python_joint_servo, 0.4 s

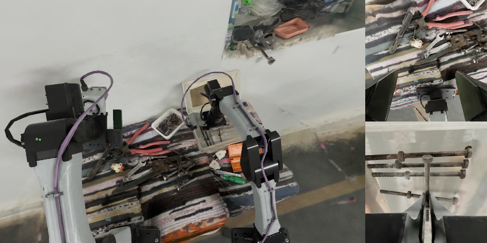R joints 18 134 115 -71 -11 -88, 432 -93 36, -7 19 -98, 96 28 -1, 6. L joints 10 84 109 -86 4 10, 275 273 308, 49 1 -87, -2 -100 -2, 87. Camera 50 38 875, 44 1 -90, 0 -100 -1
right.servo_j([0.311, 2.345, 2.015, -1.244, -0.200, -1.541])
right.gripper.move(0.006)
left.servo_j([0.176, 1.475, 1.902, -1.500, 0.076, 0.178])
left.gripper.move(0.087)

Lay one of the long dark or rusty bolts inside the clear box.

right.servo_j([0.304, 2.334, 2.004, -1.241, -0.201, -1.557])
right.gripper.move(0.020)
